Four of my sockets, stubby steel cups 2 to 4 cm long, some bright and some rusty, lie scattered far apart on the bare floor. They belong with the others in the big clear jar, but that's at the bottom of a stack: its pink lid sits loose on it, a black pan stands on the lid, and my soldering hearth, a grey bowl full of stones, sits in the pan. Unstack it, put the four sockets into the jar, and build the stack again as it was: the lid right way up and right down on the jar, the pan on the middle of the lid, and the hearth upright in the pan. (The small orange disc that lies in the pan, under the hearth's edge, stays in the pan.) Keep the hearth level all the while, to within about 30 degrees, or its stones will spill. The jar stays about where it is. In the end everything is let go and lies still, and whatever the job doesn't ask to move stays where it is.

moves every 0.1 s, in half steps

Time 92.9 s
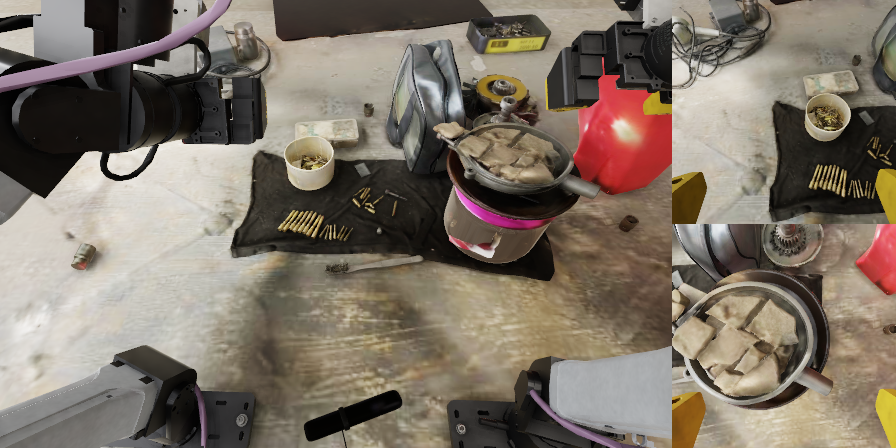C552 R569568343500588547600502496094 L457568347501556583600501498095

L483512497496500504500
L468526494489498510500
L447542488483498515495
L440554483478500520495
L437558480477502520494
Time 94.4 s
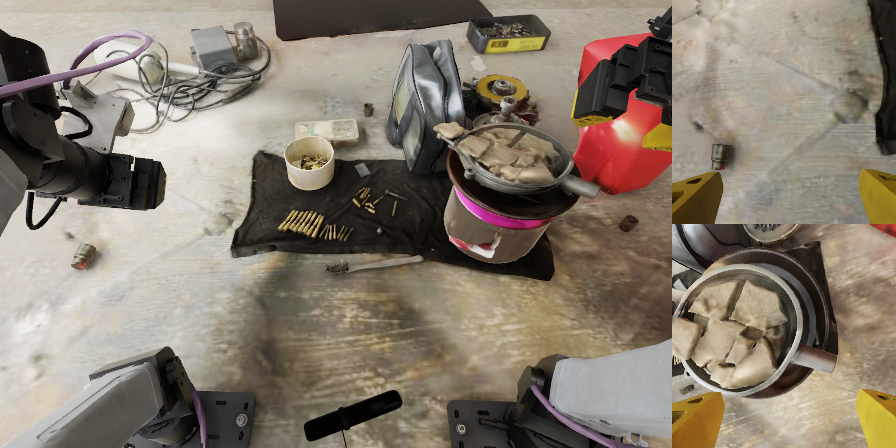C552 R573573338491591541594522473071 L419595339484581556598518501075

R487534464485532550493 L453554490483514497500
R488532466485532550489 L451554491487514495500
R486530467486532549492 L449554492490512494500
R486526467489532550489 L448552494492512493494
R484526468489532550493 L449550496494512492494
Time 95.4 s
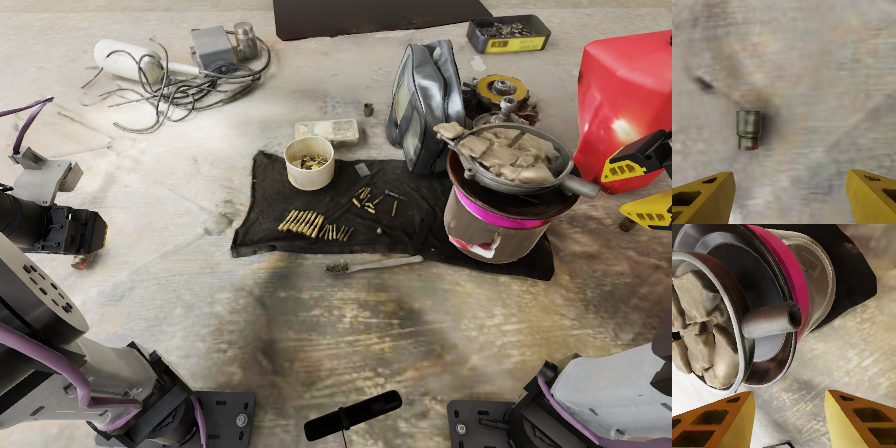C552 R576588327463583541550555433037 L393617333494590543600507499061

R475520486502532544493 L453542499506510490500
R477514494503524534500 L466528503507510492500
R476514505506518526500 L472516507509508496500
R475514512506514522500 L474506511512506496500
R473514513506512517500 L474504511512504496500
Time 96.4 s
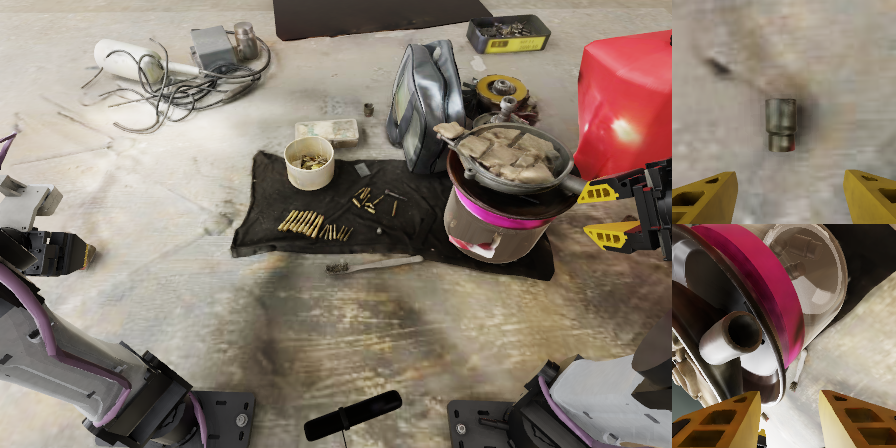C552 R573597328456575549524563426032 L383626331500589545600502498059

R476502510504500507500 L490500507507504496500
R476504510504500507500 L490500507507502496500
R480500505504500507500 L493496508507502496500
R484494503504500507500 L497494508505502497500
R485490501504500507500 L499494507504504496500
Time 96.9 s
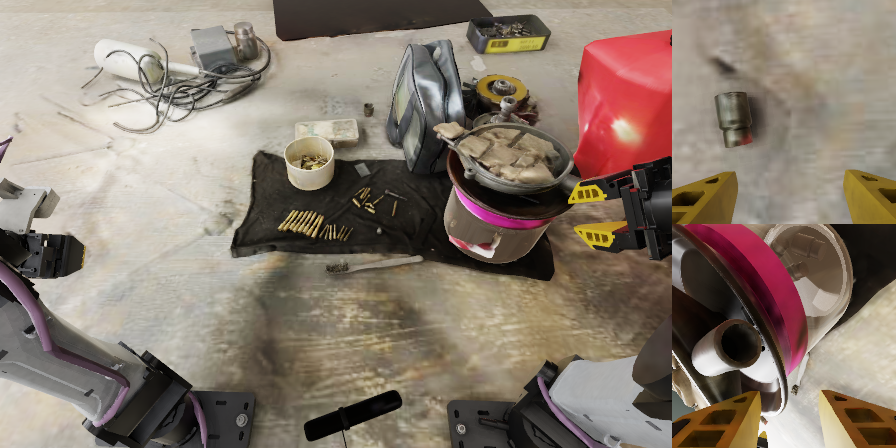C552 R571599329456575550524563426032 L382627331500589546600502498059

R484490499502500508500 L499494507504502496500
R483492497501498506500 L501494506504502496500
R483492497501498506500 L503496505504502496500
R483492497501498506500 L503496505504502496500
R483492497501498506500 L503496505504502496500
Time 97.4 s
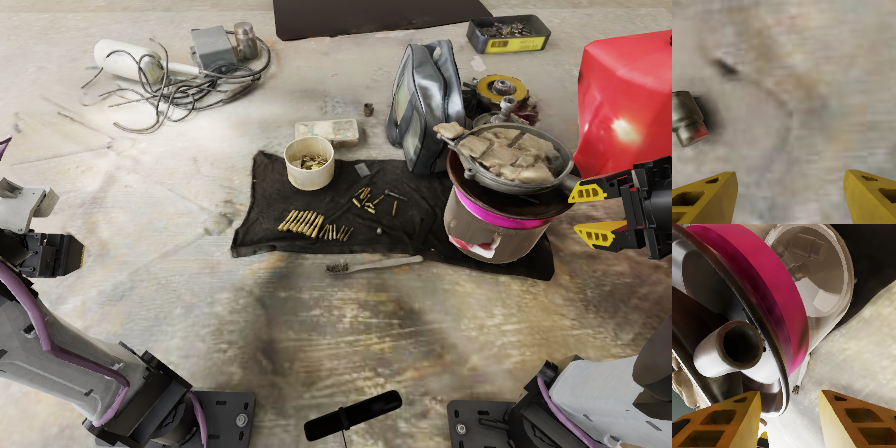C552 R571599330456574550523563426032 L382627331499589546600502498059

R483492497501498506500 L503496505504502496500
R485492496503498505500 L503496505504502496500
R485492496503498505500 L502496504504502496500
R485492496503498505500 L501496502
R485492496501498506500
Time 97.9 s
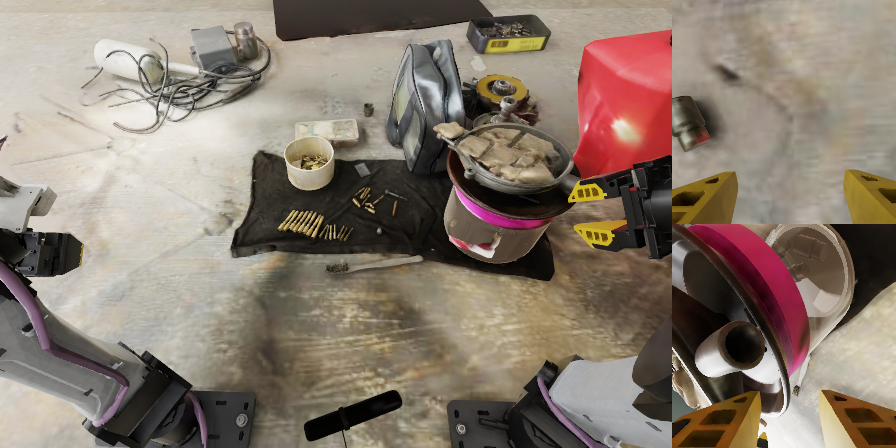C552 R572599330456574550523564426032 L381626332500588548600501497059

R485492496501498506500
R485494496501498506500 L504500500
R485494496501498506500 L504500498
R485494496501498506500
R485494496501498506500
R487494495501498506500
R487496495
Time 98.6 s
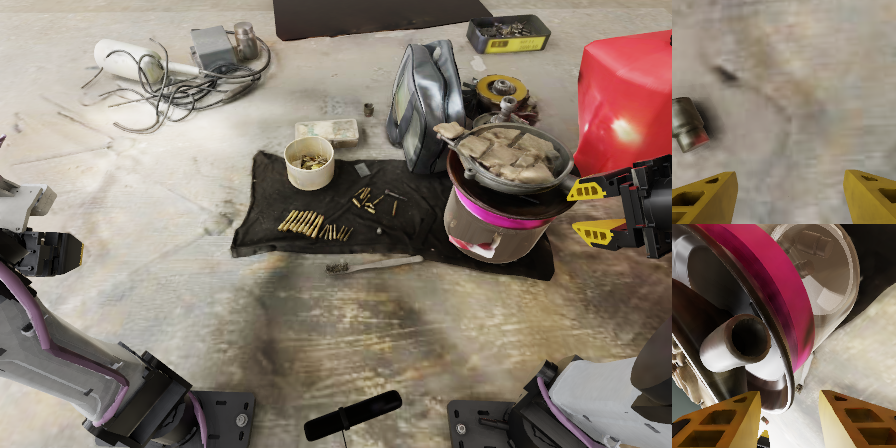C552 R571598330455573551523565427032 L382626332501587549600500497059

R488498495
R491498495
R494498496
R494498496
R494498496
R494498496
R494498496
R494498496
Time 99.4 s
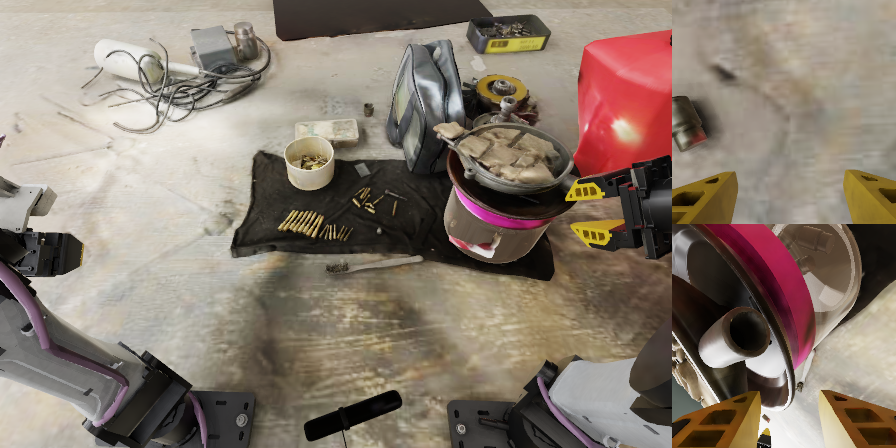C552 R570598330454573551522565427032 L382626331502588548600500497059

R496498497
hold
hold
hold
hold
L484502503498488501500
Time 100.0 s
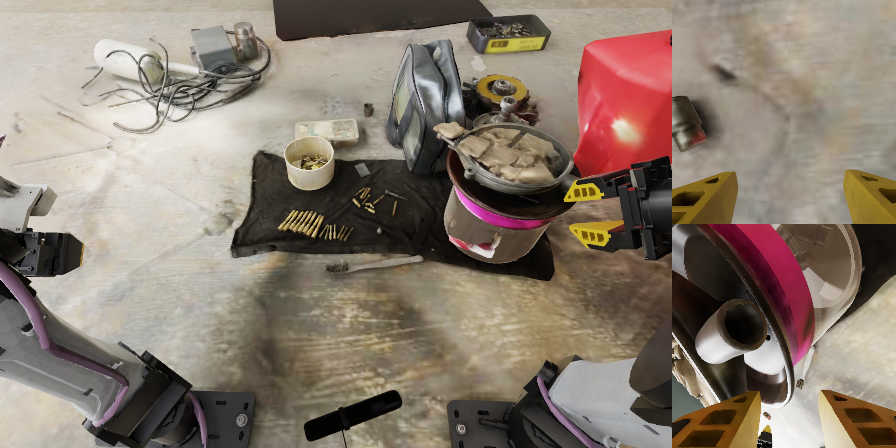C552 R569598329453573551522565427032 L382626331502588548600500497059

L468504507497478499500
L448506512496464500500
L431506514496452502500
L424508513497446504500
L419506513498442505500
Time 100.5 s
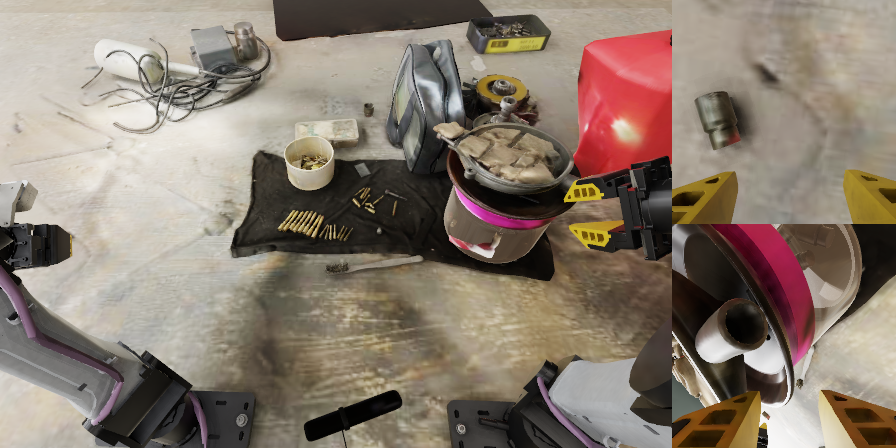C552 R569598329453573551522565427032 L373628334494588547598497517059

L419514516498442505500
L418520520501444506500
L434534524501458506500
L449544527499472507500
L465530524500482509500
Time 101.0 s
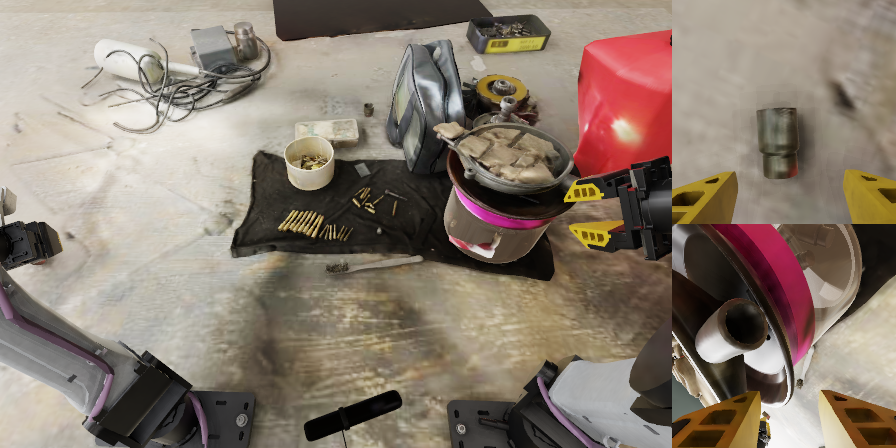C552 R569598329453573551522565427032 L363635337484589544591496541059

R493512508 L472522525500490509500
R484520512 L475514521501492511500
R483526515 L478514518500494509500
R485528514500502500492 L483514515500494509500
R491526513499504498492 L486508512499494507500
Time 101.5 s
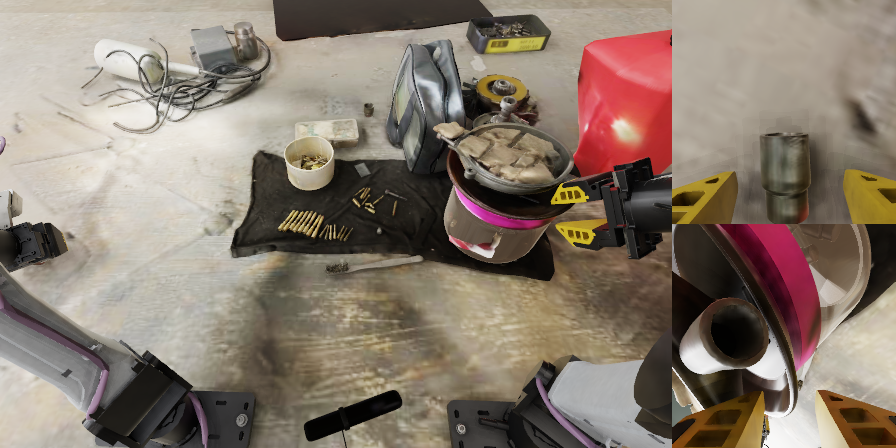C552 R566600331452572550523565428026 L361639339483588544590496543059

R491524513 L485504510499496507500
R493524512 L488506508497496508500
R495524512499504498490 L490504507497496508484
R496524511499504498490 L490502507497496508484
R497522508499504498495 L491502504496496506492
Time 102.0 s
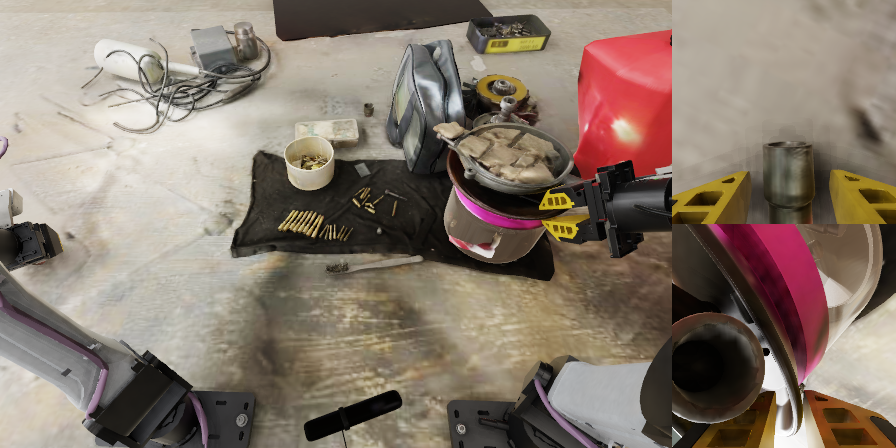C552 R564603333451572550523565428015 L360639340482588544590497543043

R498518505499504498494 L493502504498496505460
R501516502499504498494 L493502504498496505460
R500514500 L493502504498496505479
R500512500 L493502504498496505481
R499510498 L493502504498496505481
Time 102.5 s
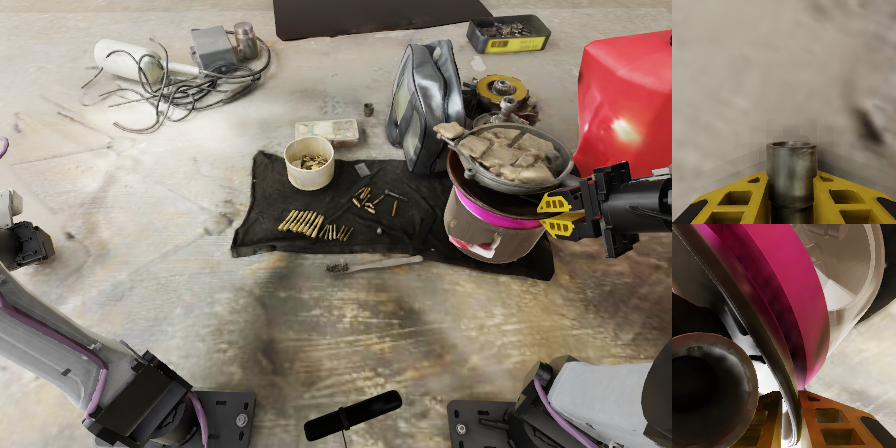C552 R564604334452572550522565428008 L360639340481588544590498543020

R499510498 L495502503498496505481
R499510498 L495502503
R499510498 L495502503
R499510498 L496502502
R499510498 L496502502
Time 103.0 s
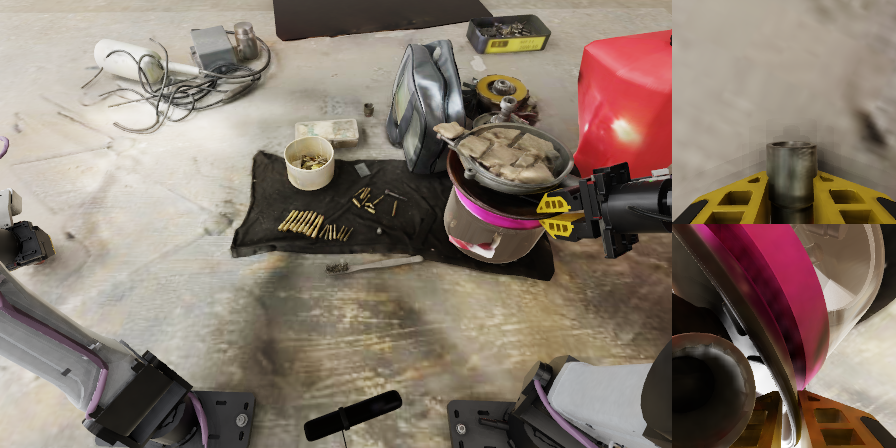C552 R564604334452572550522565428008 L360639340480588544590498544020

R499510498 L497502504
R502506499 L497502504
R502506499 L496502502
R504506498 L496502502
R504506498 L496502502
R501506497 L496502502
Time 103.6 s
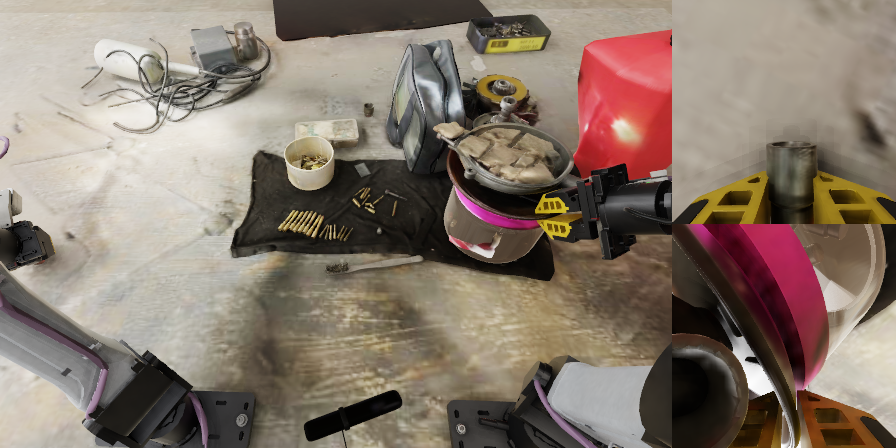C552 R564605334452572551522566428008 L360639340480588544590498544020

R504506498 L496502502
R503506496
R501504497
R501504497
R503504496 L504504498
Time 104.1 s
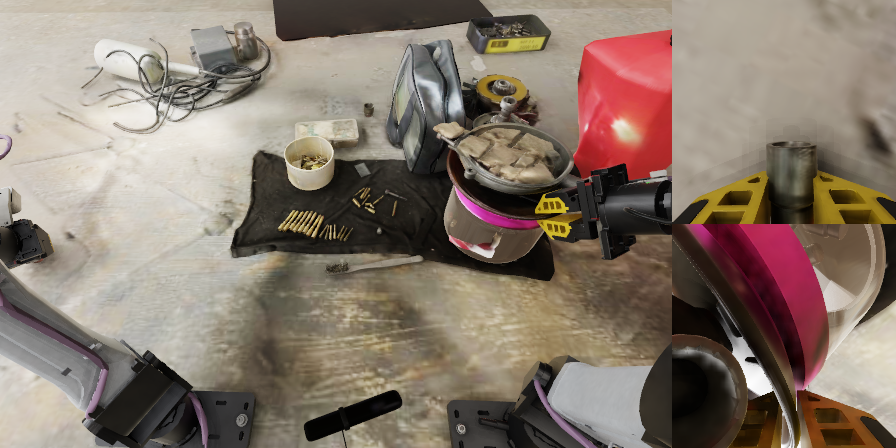C552 R564605334452572551522566428008 L359639341478587543589500545020

R503504496 L505504497
R503504496 L505504497
R504504498 L504502498
R501504497
R501504497496502497492
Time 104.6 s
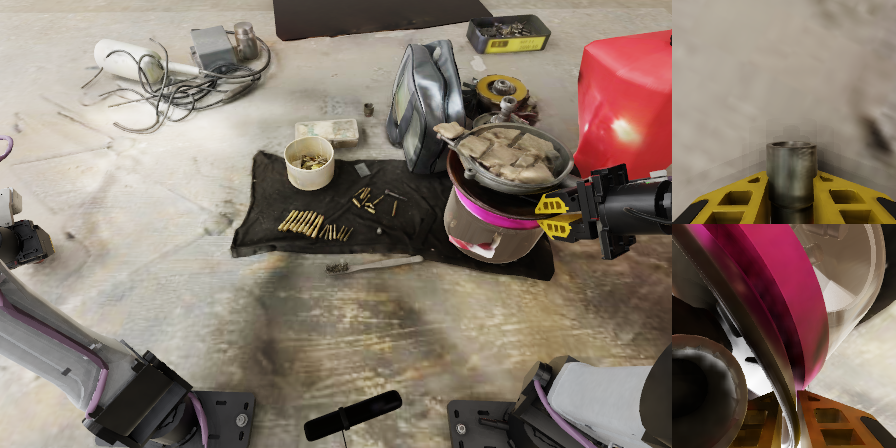C552 R564605334452572551522566428008 L359639341478587543589500545020

R503504496496502497492
R504504498497502499495
R502504499
R502504499
R502486499
R502468499
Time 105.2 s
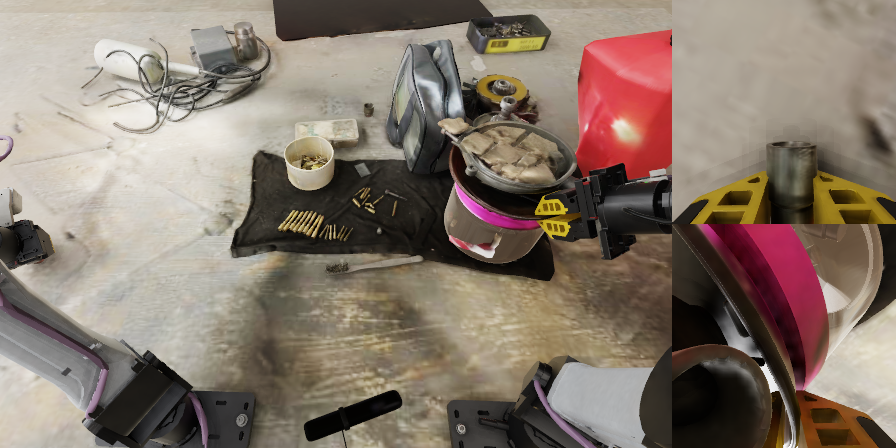C552 R564605334454573550523565427005 L359639341478587543589500545020

R501434511509500505496
R497404521521498505496
R488382535536492509496
R485366550550488511496
R480364554559486511496
